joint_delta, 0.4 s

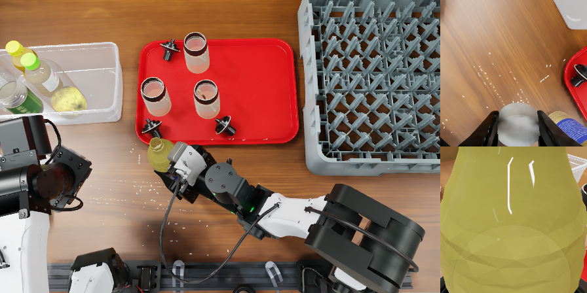R joints 57 99 32 51 1 -1, 237 128 120, 51 81 -30, 85 -53 0, 64. L joints 15 56 57 -72 -1 -45, 192 296 191, 32 8 -94, 82 -53 24, 29. Camera 18 5 889, 31 1 -95, -1 -100 -2

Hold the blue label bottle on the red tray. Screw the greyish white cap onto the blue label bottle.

R505611479654498500459 L501502503500503502471
